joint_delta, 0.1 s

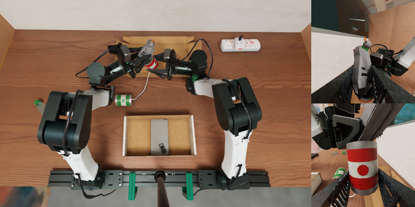R joints 16 131 72 65 -68 -5, 445 40 178, 10 99 3, 98 -11 18, 52. L joints -8 114 53 82 54 -17, 444 58 254, 46 -87 19, -89 -47 -1, 35. Camera 65 30 790, 32 -1 -95, 0 -100 1

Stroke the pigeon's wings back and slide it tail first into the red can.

R492508523474491465488 L502514508537507504498
